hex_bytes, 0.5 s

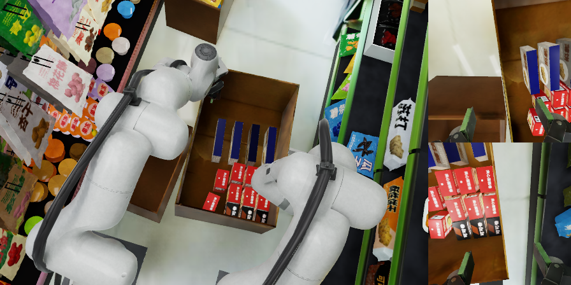R 378 1481 306, 0 100 -1, 98 0 -21, 88. L 69 1483 665, 0 100 -1, 98 0 -21, 87. Camera 1818, 8 95 31, 100 -8 0

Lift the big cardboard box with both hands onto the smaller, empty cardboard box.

7EA8028AF80080080000083382D8C0800800800016
